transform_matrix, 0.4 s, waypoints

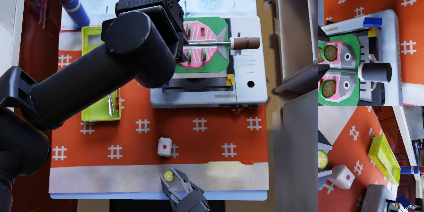R 172 -5 63, 71 57 -42, 61 -79 -6, 33. L 487 -30 224, 1 -37 -93, 100 -2 2, 36. Camera 230 11 843, 19 2 -98, 1 -100 -2
right matrix: 0.369 0.606 0.705 0.172 0.208 -0.793 0.573 -0.005 0.906 -0.065 -0.418 0.063; gripper: 0.033
left matrix: 0.024 1.000 0.009 0.487 0.930 -0.019 -0.368 -0.030 -0.367 0.018 -0.930 0.224; gripper: 0.036

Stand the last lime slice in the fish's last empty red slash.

right matrix: 0.632 0.373 0.680 0.220 0.006 -0.879 0.477 -0.040 0.775 -0.297 -0.558 0.111; gripper: 0.000
left matrix: 0.383 0.921 0.077 0.482 0.856 -0.322 -0.404 0.012 -0.347 0.221 -0.911 0.238; gripper: 0.019
